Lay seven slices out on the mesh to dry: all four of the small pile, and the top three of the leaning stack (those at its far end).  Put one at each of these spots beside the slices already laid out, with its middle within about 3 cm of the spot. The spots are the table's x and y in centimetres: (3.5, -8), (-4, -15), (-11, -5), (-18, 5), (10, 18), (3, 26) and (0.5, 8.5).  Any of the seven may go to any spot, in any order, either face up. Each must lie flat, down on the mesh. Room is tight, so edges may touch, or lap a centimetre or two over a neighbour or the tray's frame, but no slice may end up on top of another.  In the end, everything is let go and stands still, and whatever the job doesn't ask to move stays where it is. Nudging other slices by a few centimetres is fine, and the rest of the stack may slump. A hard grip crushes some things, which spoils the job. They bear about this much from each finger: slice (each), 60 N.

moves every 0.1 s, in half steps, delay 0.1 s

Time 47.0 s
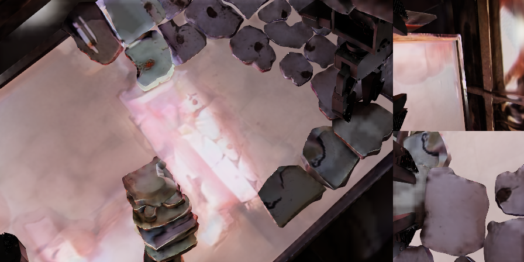C573 R583774342515590459574518565045e593663323 L406752276457557570585499553082e482714165

R477484467507430538500
R473490449507422542494
R472490446507422542494
R475490446505422541493
R475490446505422541500
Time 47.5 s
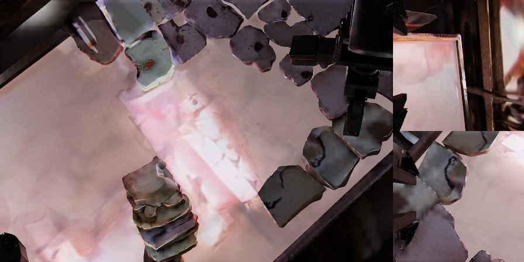C573 R576772334504597474506525597040e615651316 L406752276457557570585499553082e482714165

R478492445505424541500
R482494445506426540500
R491494454505438532500
R495496463502450526500
R501498482502476513500
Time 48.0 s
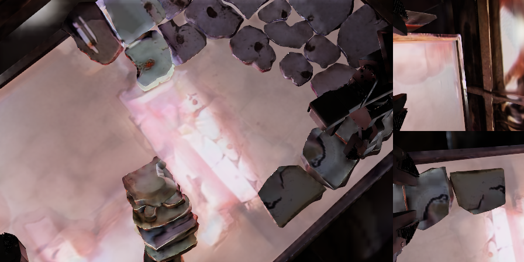C573 R569771323485596477440510579038e628646307 L406752276457557570585499553082e482714165

R509498496
R507498504
R506498506
R506498506
R506498506
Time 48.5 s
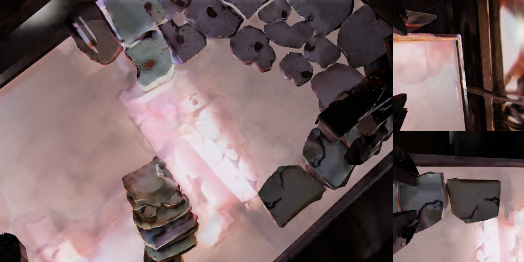C573 R570771322485596477438509578038e629645306 L406752276457557570585499553082e482714165

R504498505
hold
hold
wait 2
R499512502498500499500
R500524504
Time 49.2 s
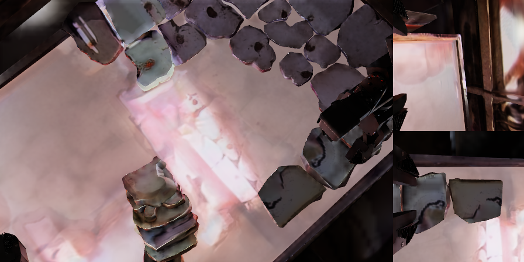C573 R571771323486596477439509579038e628646307 L406752276457557570585499553082e482714165

R497540501494500499500
R499550497492500498500
R504540500
R509524500
R514512503498502499500
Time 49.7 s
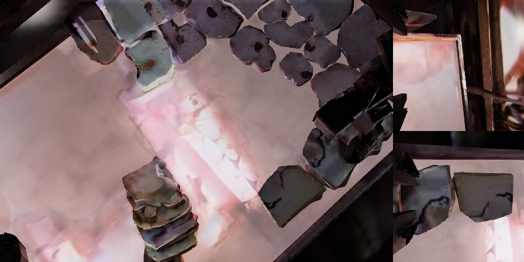C573 R572779325486596475440512579038e624649310 L406752276457557570585499553082e482714165

R515506501
R521504502498504499500
R527502505501506498500
R535502507501506498500
R536504506499506497500
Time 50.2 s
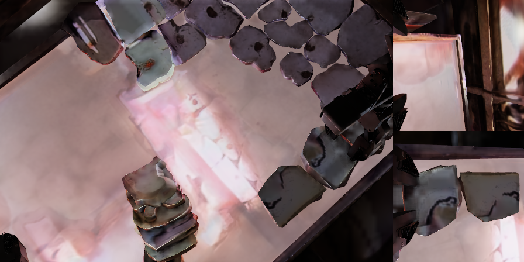C573 R575779326484596475442511580038e625649310 L406752276457557570585499553082e482714165

R537506507499508497500
R538504509500508496500
R537506511501506494500
R533506511501504494500
R523504508503504495500
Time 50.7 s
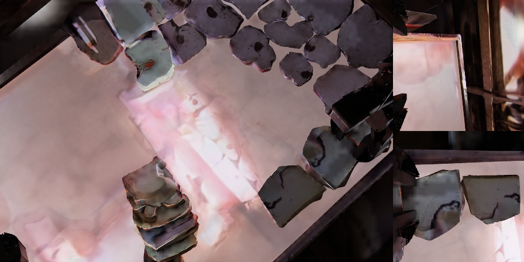C573 R577779325482595473443512581037e626648309 L406752276457557570585499553082e482714165

R516502504504504493500
R516502504503502495500
R513502505
R513502505
R513502505
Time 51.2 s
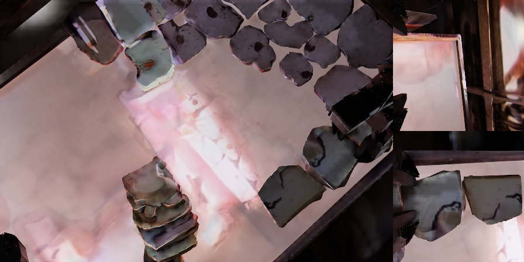C573 R578779325484595474444512582037e627647308 L406752276457557570585499553082e482714165

R513502505
R513502505
R512502507
R512502507
R512502507
R511502506
R511502506
R512502507
R511502506
R511502506
R511502506
R511502506
R507490504
R504478502
R498460504
R484444496
R493456510498526487500
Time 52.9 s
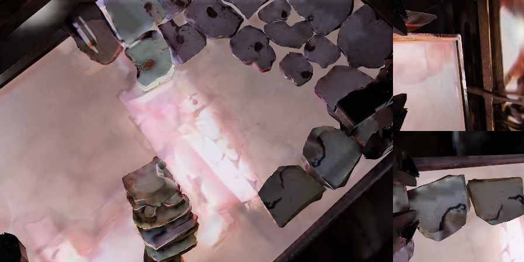C573 R580772326486596476446513583037e628645307 L406752276457557570585499553082e482714165

R500474521496554473500
R503486529495566468500
R503496536494568465500
R508498545496570461500
R510498549496572461500
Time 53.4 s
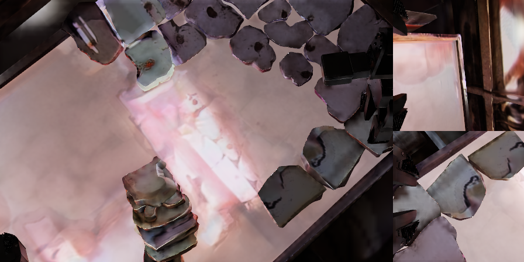C573 R587769334503597474512525596037e622648311 L406752276457557570585499553082e482714165

R509498550496572461500
R513500552497574460500
R508500543497560467500
R509502534498548474500e430546524
R500504516498526487500e460532510
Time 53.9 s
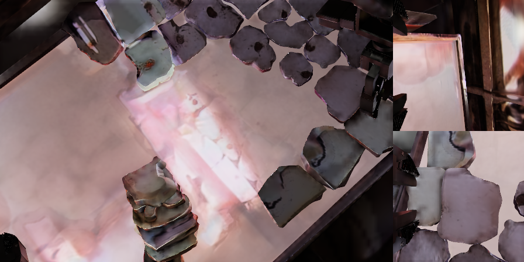C573 R593768345518592465572513569037e605656322 L406752276457557570585499553082e482714165

R486506501497508501500
R486504497
R484504496
R484504496
R484504496
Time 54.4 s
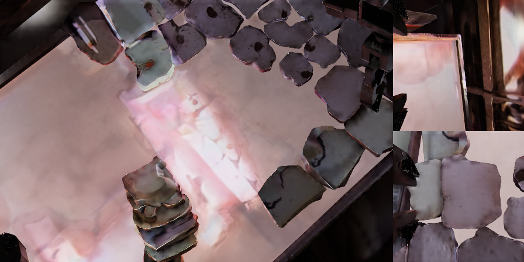C573 R593768345517592464573513567037e602659323 L406752276457557570585499553082e482714165

R488504498
R492502498
R496500498
hold
hold
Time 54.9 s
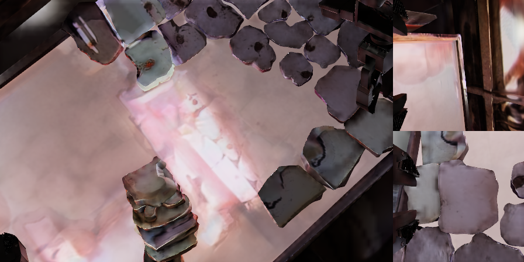C573 R591769345516592463573514567037e601659323 L406752276457557570585499553082e482714165

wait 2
R498514499
R496526498501500498500
R495540493
R495548493
R496536498
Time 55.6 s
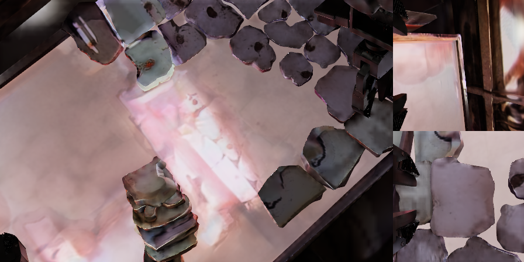C573 R590776344517592464572513568037e598662323 L406752276457557570585499553082e482714165

R495522504
R489510508
R481504506
R477500506
R470500509e477494508
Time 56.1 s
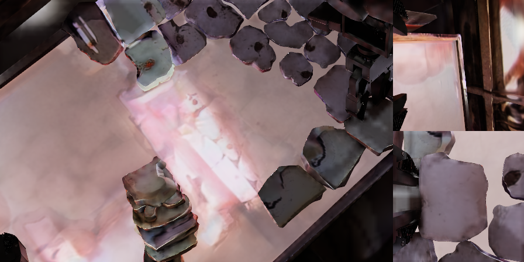C573 R588779345518591463573513567037e593665324 L406752276457557570585499553082e482714165

R472500510e477492508
R479500514
R486500509
R494500503
R505498496
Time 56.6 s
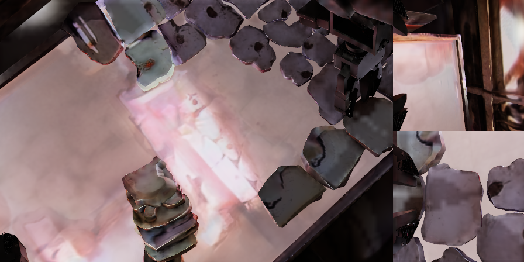C573 R584779346517592464573513567037e589665325 L406752276457557570585499553082e482714165

R509496491
R510496494
R510498499
R505498498
R505498498
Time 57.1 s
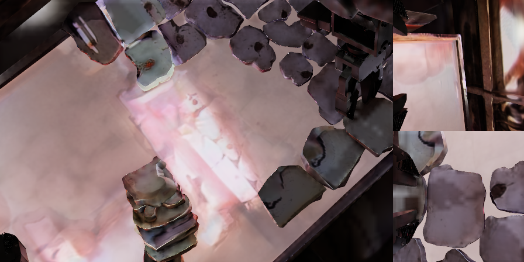C573 R584779345517592464572513568037e591664325 L406752276457557570585499553082e482714165

R507498499
R509498500
R504498500
hold
hold
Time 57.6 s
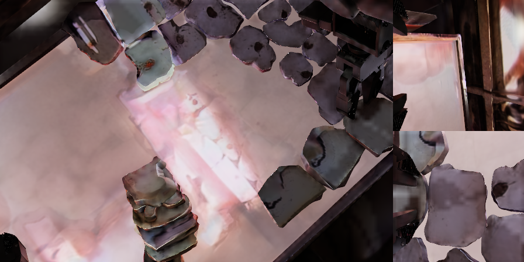C573 R585778345517592464573513568037e592663324 L406752276457557570585499553082e482714165

hold
R504488497
R506476494
R500460496
R491452495
R471464487505502503500
R455480478510504503500
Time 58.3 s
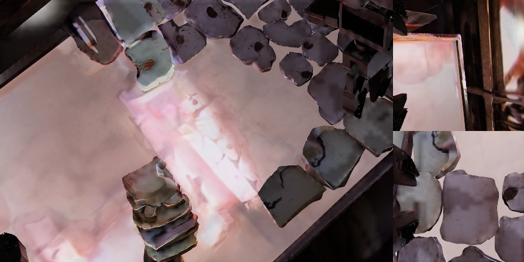C573 R584770342517592465574512567037e598660324 L406752276457557570585499553082e482714165

R431490460512508504507
R412492448512512504507e524490493
R393492438515514506511e528488490
R389490428517514502508
R388492421516514504511
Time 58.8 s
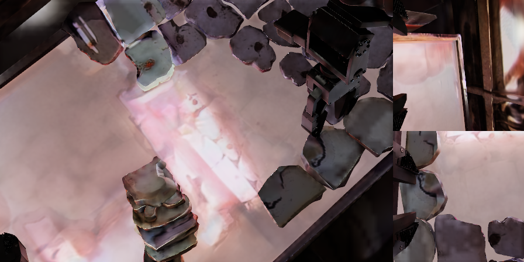C573 R559767329510596475581507558047e604658322 L406752276457557570585499553082e482714165

R387494419515512506508
R385490418515512506512
R380490415515512506509
R373490411512512507512
R375488412512512507508e450560500
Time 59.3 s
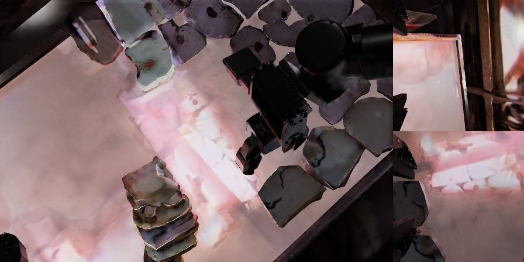C573 R530765311503599490589502546062e601663321 L406752276457557570585499553082e482714165

R379490417514512508511e438570496
R380492415511514508508
R396498423506508506506
R406502431
R418508442
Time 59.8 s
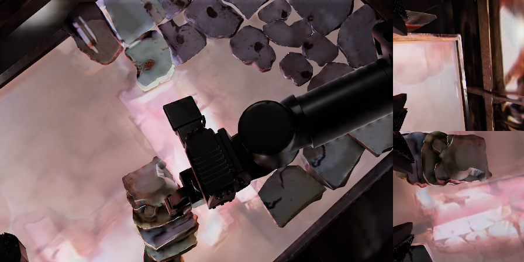C573 R502764293498600499592502538073e583677320 L406752276457557570585499553082e482714165

R420510446
R443508462
R463504476e450496500
R482502490e469488506
R489498494
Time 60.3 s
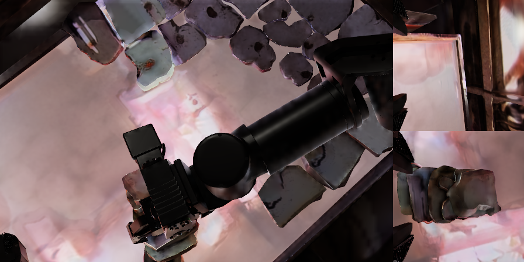C573 R490765285499600499592502538073e569682318 L406752276457557570585499553082e482714165

R496500495
R494500494
R493498496
R495498497
hold
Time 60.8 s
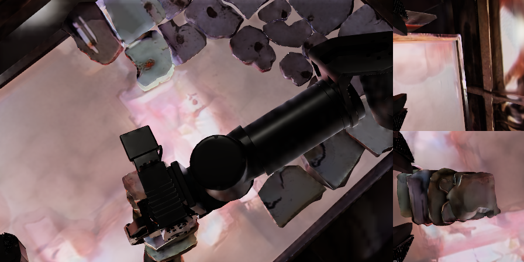C573 R490765285498600499592502538073e568682318 L406752276457557570585499553082e482714165

hold
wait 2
R500512500
R501524498500498500500
R504536497
R506544494499496497500e486500497
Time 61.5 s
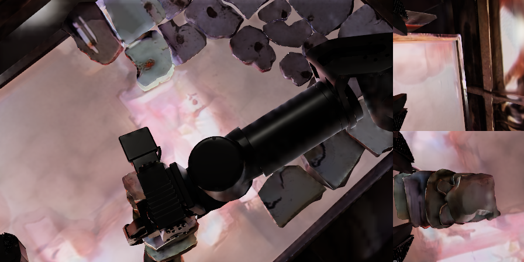C573 R489769285498600499592502539073e567682318 L406752276457557570585499553082e482714165

R504538497e484496500
R501526507
R497518514
R495516518
R491514520
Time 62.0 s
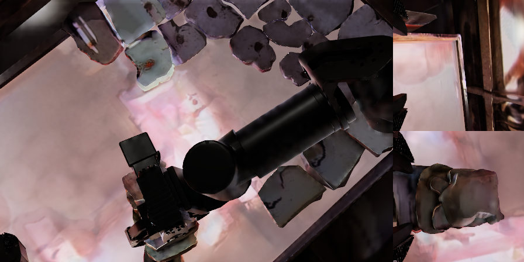C573 R489776286499600499592501540073e564682318 L406752276457557570585499553082e482714165

R490514522
R490512522
R490512527
R488512526
R488512530e488490505
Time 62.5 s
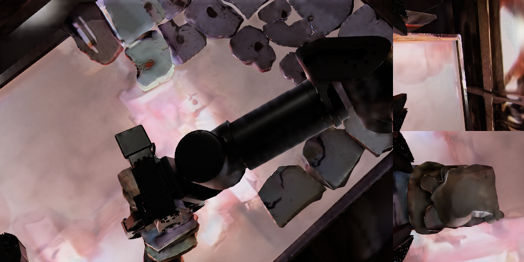C573 R487780290499600498591502541074e562682317 L406752276457557570585499553082e482714165

R490512531e488490505
R491510534
R492510532
R491510534
R491510534
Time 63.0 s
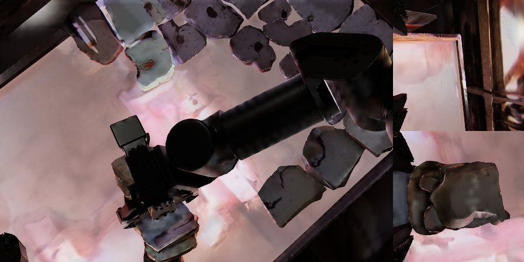C573 R484782296499600498591502541074e559681318 L406752276457557570585499553082e482714165

R491508534
R492510532
R491510534
R492508532
R491508529
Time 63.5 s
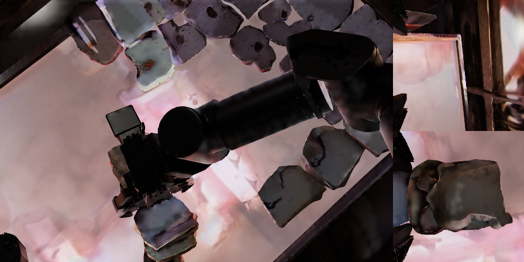C573 R482785301499600498591502541075e557680317 L406752276457557570585499553082e482714165

R495504522
R499500515
R504494502
R507488492
R508492498
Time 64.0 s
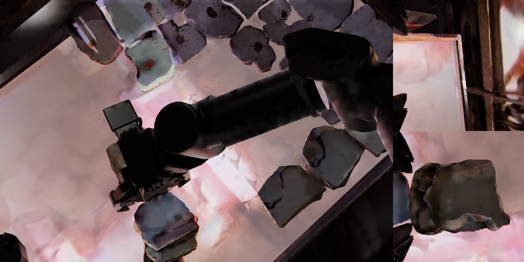C573 R481784302499600499591502541074e556680317 L406752276457557570585499553082e482714165

R506498506
R507500508
R507500508
R507500508
R507500508
R504500505
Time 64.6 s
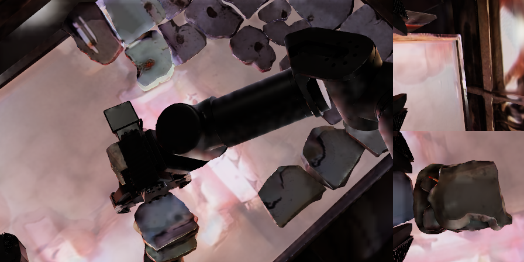C573 R481784302499600499591502540074e557680318 L406752276457557570585499553082e482714165

hold
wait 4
R502488496
R504476493
R498458492
R491444495
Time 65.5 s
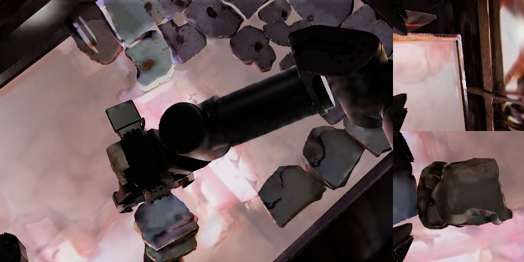C573 R483780301500600499592500540074e558680318 L406752276457557570585499553082e482714165

R470454502497530505491
R454470505494562506491
R448486504493578505483
R434492496492582507487
R428492495489582508482
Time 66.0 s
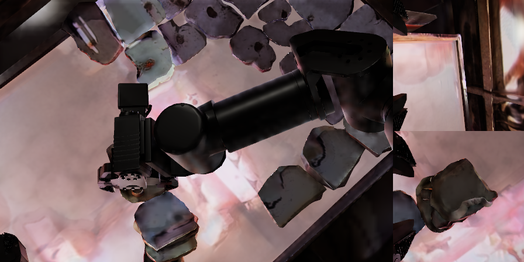C573 R472773305494600498599505487059e556683315 L406752276457557570585499553082e482714165

R430494499490584506487
R430494503490586506482e440544438
R429494500489586508487e432538429
R445496500492568507487
R459496496494546503492
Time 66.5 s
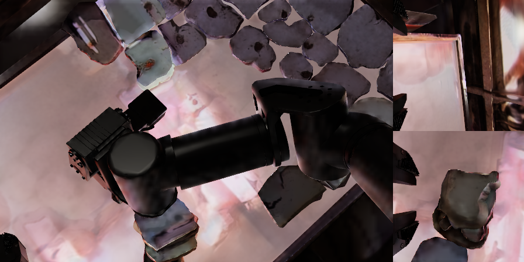C573 R456771307486599497563507423037e544691303 L406752276457557570585499553082e482714165

R480498496496522500495
R489498494
R495500497
R492496493
R491496491
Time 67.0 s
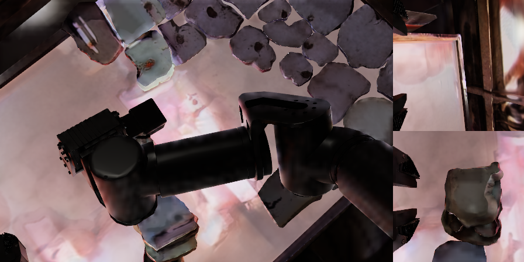C573 R455771308487599497555505417033e539692299 L406752276457557570585499553082e482714165

R491496491
R492496493
R495498497
hold
hold
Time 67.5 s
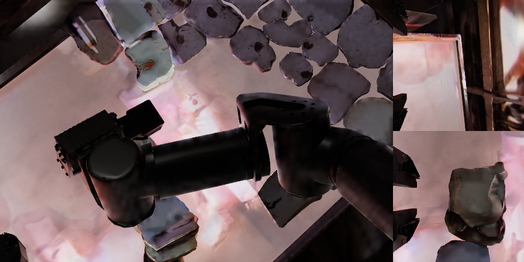C573 R453771306486599497555505417033e539692298 L406752276457557570585499553082e482714165

hold
R506506489498506499510
R513512480495510497510
R513534480495506497509
R510552490498502499505
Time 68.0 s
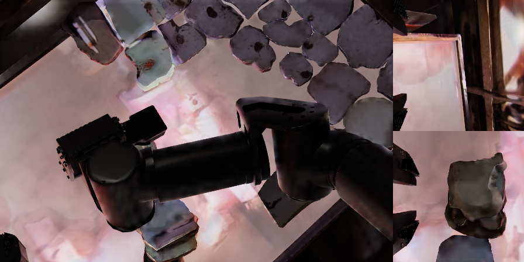C573 R455773304487599495552503415042e539694296 L406752276457557570585499553082e482714165

R511568497
R510576499
R512556502
R516536504
R521516511
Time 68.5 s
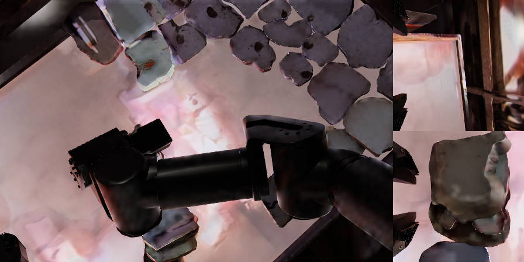C573 R456787304487599495552503415044e540697293 L406752276457557570585499553082e482714165

R531508514498498499500
R540504522498490499500
R542504523501482498500
R540504522503482499500
R541504529503484499500
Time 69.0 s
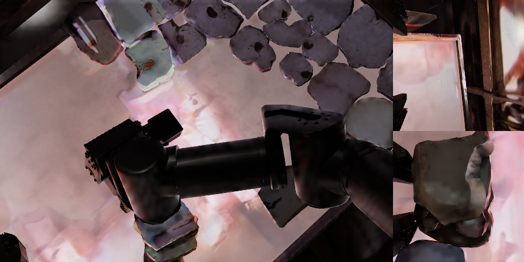C573 R463788307487599493561502421044e547698297 L406752276457557570585499553082e482714165

R540502535503488499500
R538502539504490500500
R534502541504492500500
R535504544
R533504548504500500500
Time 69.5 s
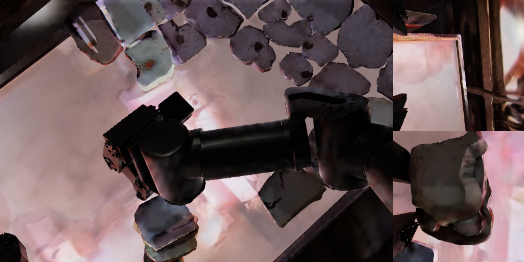C573 R469787312486599492569504428044e555697302 L406752276457557570585499553082e482714165

R532502554
R529502556505508498500
R527502555505512498500
R527500560505514498500
R529500564505516498500
